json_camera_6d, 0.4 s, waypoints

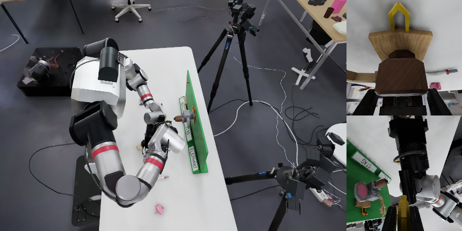R -47 69 1101, -14 -8 99, -94 -30 -16, 16. L -142 234 1312, -17 93 32, 95 24 -18, 67. Camera 1285, 0 -57 -82
{"right": {"position": [-0.047, 0.069, 1.101], "rotation": [-0.313, 0.949, 0.037, -0.940, -0.304, -0.157], "gripper": 0.016}, "left": {"position": [-0.142, 0.234, 1.312], "rotation": [0.247, -0.278, 0.928, 0.954, 0.240, -0.182], "gripper": 0.067}}

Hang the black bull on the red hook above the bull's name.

{"right": {"position": [-0.048, 0.069, 1.101], "rotation": [-0.313, 0.949, 0.037, -0.940, -0.304, -0.157], "gripper": 0.000}, "left": {"position": [-0.126, 0.154, 1.286], "rotation": [0.249, -0.281, 0.927, 0.953, 0.241, -0.183], "gripper": 0.068}}
